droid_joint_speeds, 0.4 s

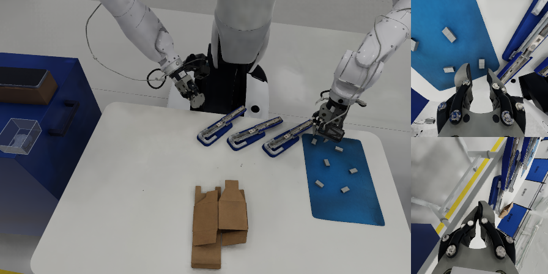R joints 5 -53 -74 -109 -111 35 33, 274 -143 31, 48 61 -63, 38 50 78, 0. L joints 37 -33 -19 -98 26 13 -57, 384 270 41, 20 -10 -98, -47 -88 0, 28. Camera 926 -90 729, -59 -2 -81, -7 100 3

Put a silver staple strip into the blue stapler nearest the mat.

[0.00, 0.00, 0.00, 0.00, 0.00, 0.00, 0.00, 1.00, 0.02, -0.07, 0.02, 0.07, 0.01, 0.02, 0.02, 0.76]
